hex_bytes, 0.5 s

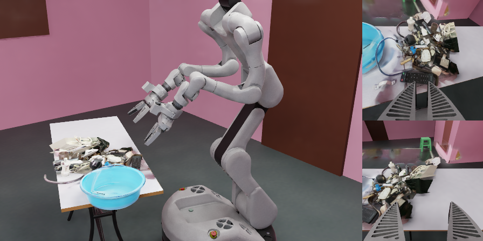R -272 729 2054, -74 62 -27, -34 0 94, 119. L -167 764 1792, -60 80 7, -9 -16 98, 26. Base. Camera 903, 0 34 94, 100 0 0

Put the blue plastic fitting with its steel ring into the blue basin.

800800800800800800021800800800800800800C4F9457EC800
